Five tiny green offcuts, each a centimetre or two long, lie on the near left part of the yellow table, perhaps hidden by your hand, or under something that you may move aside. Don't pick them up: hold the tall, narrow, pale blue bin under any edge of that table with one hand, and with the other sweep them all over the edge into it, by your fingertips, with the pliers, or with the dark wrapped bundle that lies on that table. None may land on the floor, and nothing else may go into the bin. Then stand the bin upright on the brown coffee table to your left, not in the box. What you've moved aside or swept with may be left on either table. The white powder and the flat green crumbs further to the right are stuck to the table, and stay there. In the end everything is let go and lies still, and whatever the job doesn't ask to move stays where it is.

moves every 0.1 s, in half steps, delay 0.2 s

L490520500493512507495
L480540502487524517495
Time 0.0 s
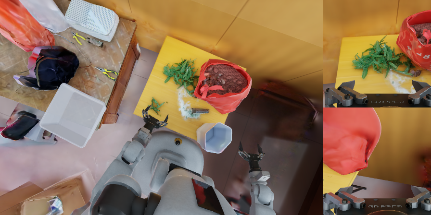C586 R634782222509558581599501488103e598681097 L500754269540561569587498451102e423674147

L469546512488528521491
L473548507487526519494
L472548505486526518491
L473548507484528519494e446498596
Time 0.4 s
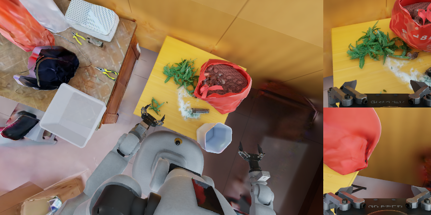C586 R634782222509558581599501488103e598681097 L496761269543571556578502437094e415675157

L470548509485528521491e449494603
L473550507487528519494
L472552503484528519491
L469552505485528521493
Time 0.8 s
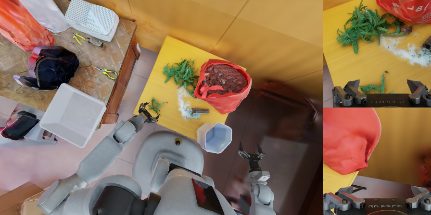C586 R634782222509558581599501488103e598681097 L491771269543582539563504423085e406674176

L471546508488524518491
L476540505489520515494e486486587
L481532504491516514500e489484577
L486518505496510508500
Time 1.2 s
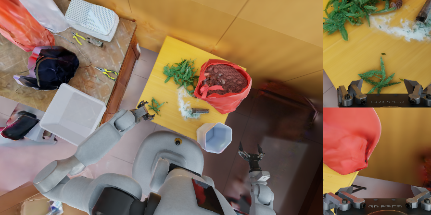C586 R634782222509558581599501488103e598681097 L487781270538590523547502412075e402674193

L492516499496508505494
L490516500495510506494
L489514505495508506500
L487514507496508505500
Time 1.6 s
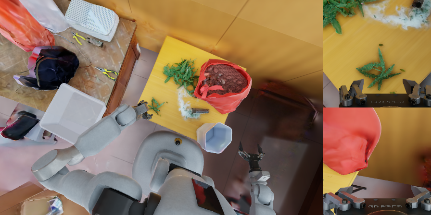C586 R634782222509558581599501488103e598681097 L484785270534593516540501408070e400672203

L490516503496508505500e498490538
L491514504497508507500e499490540
L491512504497506507500
L494506502
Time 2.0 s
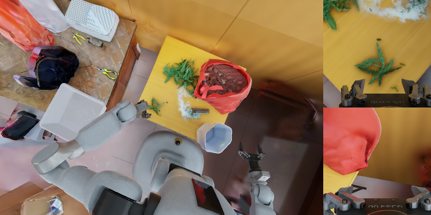C586 R634782222509558581599501488103e598681097 L483788270531594511534499406068e401671209

L495502504
hold
hold
hold
